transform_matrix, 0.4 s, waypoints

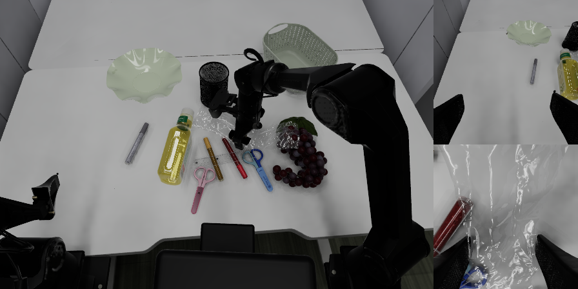R 352 -89 12, 0 0 -100, 90 -44 0, 72. L 98 315 241, 84 2 -54, 3 -100 0, 100. Camera -114 -1 697, 54 -1 -84, -1 -100 1
right matrix: 0.444 0.896 0.004 0.352 0.896 -0.444 0.002 -0.089 0.004 0.003 -1.000 0.012; gripper: 0.072
left matrix: 0.544 0.025 0.839 0.098 0.010 -1.000 0.024 0.315 0.839 -0.005 -0.544 0.241; gripper: 0.100

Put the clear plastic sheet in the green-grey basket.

right matrix: 0.444 0.896 0.022 0.347 0.895 -0.444 0.028 -0.089 0.035 0.007 -0.999 0.041; gripper: 0.032
